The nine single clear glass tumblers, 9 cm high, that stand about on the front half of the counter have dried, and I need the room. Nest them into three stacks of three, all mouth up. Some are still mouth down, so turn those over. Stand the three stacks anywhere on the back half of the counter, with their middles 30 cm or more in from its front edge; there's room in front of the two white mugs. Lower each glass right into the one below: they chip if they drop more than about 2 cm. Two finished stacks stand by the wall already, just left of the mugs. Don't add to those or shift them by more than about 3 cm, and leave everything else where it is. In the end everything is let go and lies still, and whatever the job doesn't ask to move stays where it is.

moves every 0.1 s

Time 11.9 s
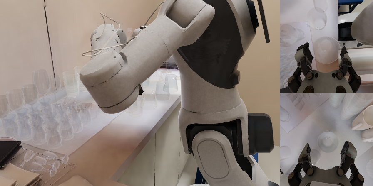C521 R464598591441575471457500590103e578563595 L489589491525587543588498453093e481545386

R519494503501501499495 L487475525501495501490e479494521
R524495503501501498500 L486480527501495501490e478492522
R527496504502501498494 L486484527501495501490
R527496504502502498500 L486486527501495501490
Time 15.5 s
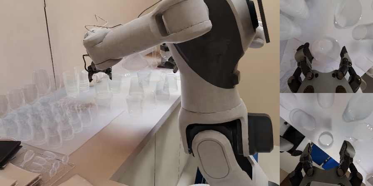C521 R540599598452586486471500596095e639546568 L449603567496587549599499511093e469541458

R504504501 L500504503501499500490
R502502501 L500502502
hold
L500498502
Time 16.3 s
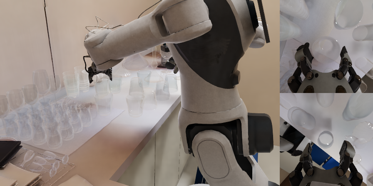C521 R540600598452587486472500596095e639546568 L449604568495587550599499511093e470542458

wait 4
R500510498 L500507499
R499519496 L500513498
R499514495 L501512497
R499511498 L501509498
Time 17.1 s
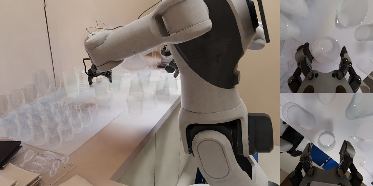C521 R540605597452587486472500596095e639547567 L448606567495587550599499512093e470543458

R499512500e500496504 L501507500
R499513499e500494506 L502508499
R501511499 L502507499
R500509499 L501506499
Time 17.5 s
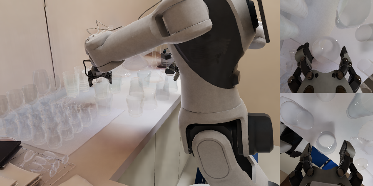C521 R540610597452587486472500596095e639546568 L448609567495586550599499512093e470543458

R499505499 L501504499
R499504500e500493506 L501504499
R499505501e500492507 L501504499
R501508500 L501504499
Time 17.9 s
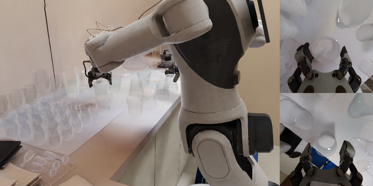C521 R540612597452587486472500596095e639545569 L448609567495587550599499512093e471544458

R500506499 L501503500
R499503500500500500460 L502502500499500500516
R499501500500500500460e500493506 L502502499499501500516
R499500500500500500467e500492506 L501502499500501500513
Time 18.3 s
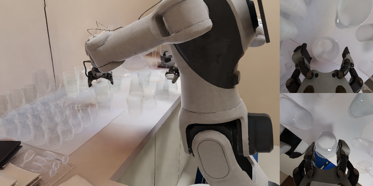C521 R540614597452586486472500596070e639544570 L449610568495586550599499511106e471544459

R501501500501499499480 L500502498
R500500500501500499480 L500502498
R500500500500500500480
hold
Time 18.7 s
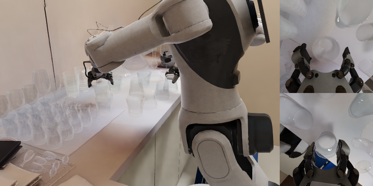C521 R540613597452587486472500596070e639543570 L449610567495587550599499511107e471544458

hold
R500489500 L500487500
R500478500499500501490 L500474500
R494466498493501507490 L501468501504498493500
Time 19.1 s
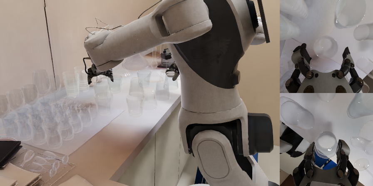C521 R540608597451585483472503596070e640542570 L449604567497586551599497511107e469542457

R492463496487503511490 L503469500508497487500
R491464496486504512490 L503474497509496485500
R489466495486504512490 L505477496510496485500
R485467491486504512490 L507478496510497485500
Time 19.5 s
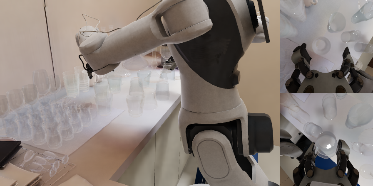C521 R536594594436571470475519595070e641540569 L451593566512578562596475514107e467544451

R483468490486504512490e501493503 L508478496510497484500
R480470487485503513490 L509478496510497484500
R479472486485503512490 L509479495510497484500
R478473485485503512490 L510479494510496485500e507518485
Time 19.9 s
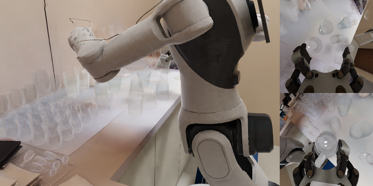C521 R528582589424551460476535591070e641539570 L455584564525564573587452513107e468548444

R476473484485503513490 L510479494510496485500e508520485
R475474483485503513490 L512480494510497484500
R474475483485504513490 L511481493509497484500
R474475481485503513490e494519497 L512481493509497484500
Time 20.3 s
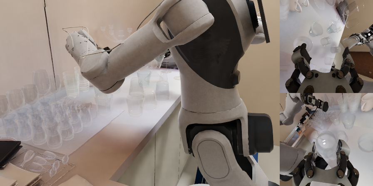C521 R519573582415528456473549583070e639542571 L460575562534547582573432508107e471556438

R474475480485503513490e492522496 L511481493510496484500
R474476482486503513490 L511481493510496484500
R476477483486503512490 L512482492510497484500
R476479483486503512490 L512481493510497484500
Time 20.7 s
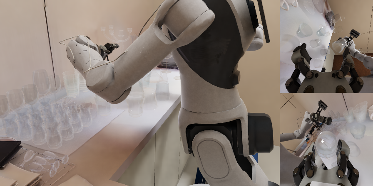C521 R509566576410505457468561573070e636550570 L465567559539526588554416500107e476562432

R476479482487502512490 L512482492510496484500
R476480482487502512490 L513482492510496485500
R478481484488503512490e485530488 L513484492509497485500
R486486490492502508490e489523488 L507490495505498491500
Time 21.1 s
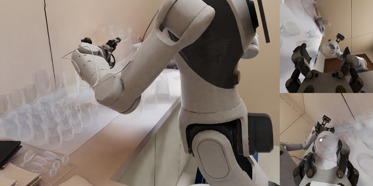C521 R500561569409486461462567564070e631559568 L470561556538506592536407491107e483569428

R488486492493502507490 L505492496504498492500e514511498
R487486492492502507490 L506489496506498491500e516512498
R488488491493501507490 L508491496506498491500
R490489493494501506490 L505492496504498493500
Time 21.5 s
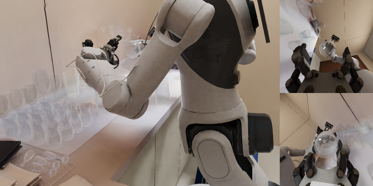C521 R496557566410476464458570558070e627565565 L473557554536496593526404486107e488573426

R494492497496501504490 L503495498502499497500
R495493498497501504490 L502496499502500497500
R495494498497501504490 L502495498503499496500
R495493497497501504490 L503495498503499496500
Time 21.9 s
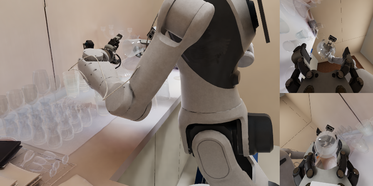C521 R494556564411471466456571555070e625568563 L474556554535491593521404483107e490574425

R495493498497501504490 L503495498502499497500
R494493498496501503490 L502494498502499497500
R494493498496501503490 L502495498503499496500
R497494499498501503490 L501497499502499497500
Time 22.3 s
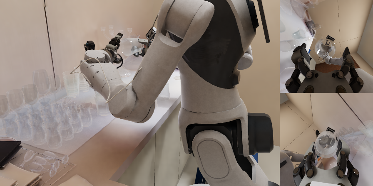C521 R492555563411467468454572553070e623570562 L475555553533487593517403481107e492575425

R499496501
R500496501 L499498500
R501496501
R501496501
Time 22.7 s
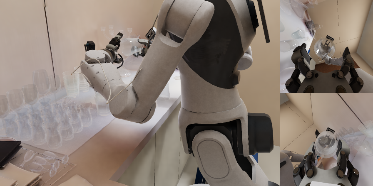C521 R491555563411466468454571553070e622571561 L475554553533487593517403480107e493576424

R500496501
R500497501
R500497500
R500498500
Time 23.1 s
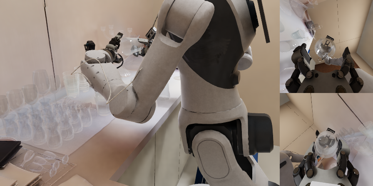C521 R491555563411466469454571553070e622571561 L475554553533486593517403480107e493576425

hold
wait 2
L506501505
L512502509
L518503512
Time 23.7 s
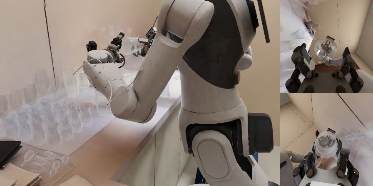C521 R491554563412466469454571553070e622571561 L477554555532486594517403480107e494576426

L519501514
L515500511
L511500508
L505501504500501501460
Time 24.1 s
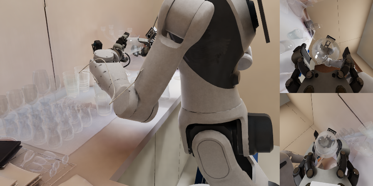C521 R491554563412465469454571553070e622571561 L482555559533486594516403480101e495577428

L503501501500501501460
L501500500500500501468
L502500500500500500470
L502500500500501500470
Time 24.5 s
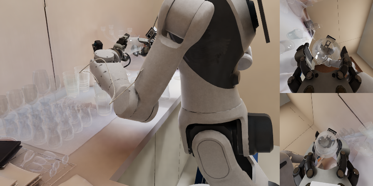C521 R491554563412465469453571553070e622571561 L482555559533486594517403480094e495577429

L501500500499501501470
R500500500500500500526
R500500500500500500526
R500501500500500500519
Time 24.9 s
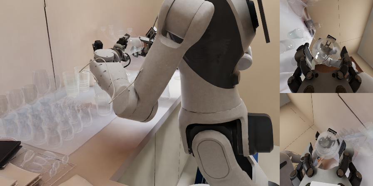C521 R491554563412465469453571553092e622571561 L483555560533487593517403481094e495577429

hold
hold
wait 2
R504501503 L496499496
R508501507 L492499493
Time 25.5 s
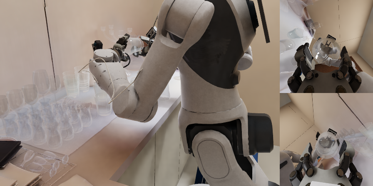C521 R492554564412464469453571553093e623570562 L482555559534487593517403481094e494577428

R514502513501500498505 L486501490499499502490
R518503516502500497505 L484502489498500503490
R516508519507499493508 L483506493494500508490
R512513520511498489505 L482509499490500512490
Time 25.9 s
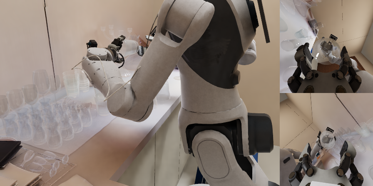C521 R499555571410472466457570557101e628564565 L476557555534496594525404487094e490574426

R508516522513499488507e508481517 L484509502489500514490
R506519521513499487505e505484515 L486509503489501515490
R504519522513498487508 L487510504489501514490
R503519522514498487505 L486510505489501514490e484487509
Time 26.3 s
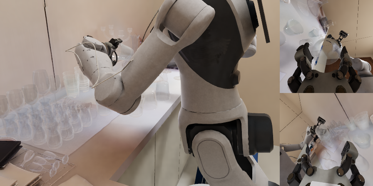C521 R501562579408495461468565569109e630557572 L470562557534519592544410502094e481568427

R503519522514498487500 L486511505489501514490e485487510
R502520520514498487500 L487509506490500514490
R501520521514499486500 L487510506489501514490
R501520520514498487500 L488511505489501514490
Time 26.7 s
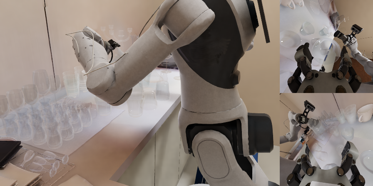C521 R501570588410520461477556580110e629551579 L465567559529540587561422515094e475561431

R501519520514498487500 L486510506489500514490
R501520521513498487500e492491515 L488510506489501514490
R501519520513498487500e490491516 L488510507489501515490
R500518521514499487500 L488510507489501514490
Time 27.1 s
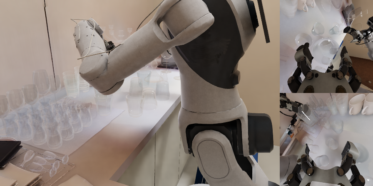C521 R501578596417544465485543589110e625546586 L460572561520559578576440526094e470554437

R499518520514498488500 L488510507489501514490
R499518520514498488500 L487510506489501514490
R500520520514498487500 L488510506489501514490
R500519519513497487500 L487510507489501515490
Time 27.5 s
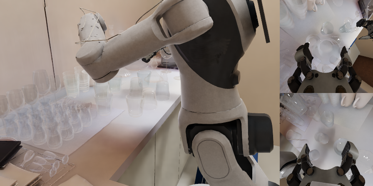C521 R501586604427564474489527596110e621540593 L455576563507574567586461533094e467546444

R499520520513498487500 L488510507488501515490
R499519519513498487500 L488510507489500513490e500487522
R500511511508498492500 L492505505494500508490e502494514
R500509509507499493500 L494505504495500507490
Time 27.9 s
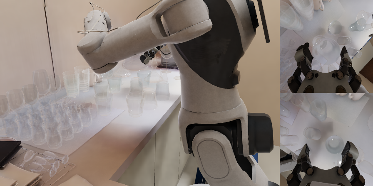C521 R501592610438576483490514599110e615533600 L452580565496582557591480536094e466541451

R500511511507499492500 L492506503494500508490
R500511510507498493500 L494506504494500507490
R500509509506499494500e490490507 L494504503495500506490
R500505504503500497500 L496502501497500504490
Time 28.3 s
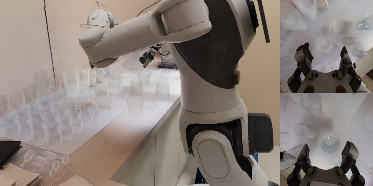C521 R501596613445583489490507599110e611528603 L450582566489585551593490537094e467538455

R500503504503500498500 L496502501498500503490
R500504505504500497500 L495503501498500504490
R500505505504499496500 L495503502497500504490
R500505506504499496500 L496502502497500504490
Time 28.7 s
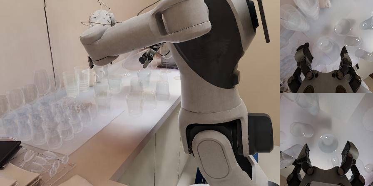C521 R500597615448585493490502599110e609526604 L449583567485586548593496537094e467537457

R500507506504499496500 L496502502497500504490
R501505504502499497500 L497502501498500503490
R501503502 L497501501
L498500500
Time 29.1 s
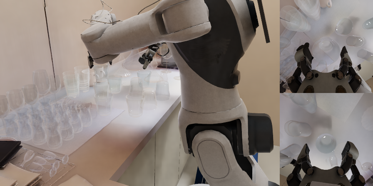C521 R500598617450587495489500599110e606523605 L448584567483587546593499536094e467536459

L498499500
L498499500
L498500500
hold
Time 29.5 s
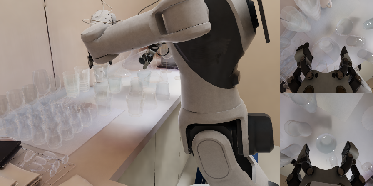C521 R500599617451587494489500599110e606523606 L448584567482587546593500536094e468536459

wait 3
R501507499 L498510502
R502515499 L497520503
R503521500 L499528502
R502520500 L501527501
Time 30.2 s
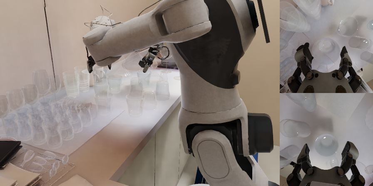C521 R500604616450586494489500599110e604521606 L447591568482587546593500537094e469539459

R502515500 L502520501
R502509500 L501515501
R501506500 L501514501
R500504500 L501513500
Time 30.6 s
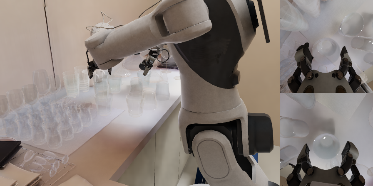C521 R501608616451587494489500599110e602519607 L447598568482587546593500537094e470542460

R501503500 L502511501
R501503500 L501508501
R500502500 L501507501
R500502500500500500460 L501507501
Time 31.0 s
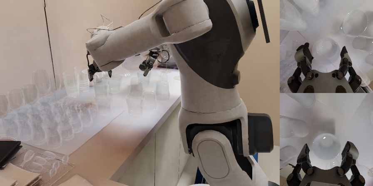C521 R501609616451587494489500599104e601519608 L447601568482587546593500537094e471543460

R500501500500500500460 L501507501
R500501500500500500465 L501507501
R501501500500500500471 L501504501
R501501500500500500471 L501502501
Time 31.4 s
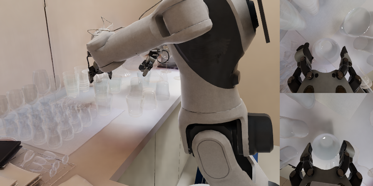C521 R501609616450587494489500599093e601519608 L447603568482587546593500537094e471544460

R501501500500500500471
hold
R501493500 L501500501500500500515
R501485500 L501500501500500500515
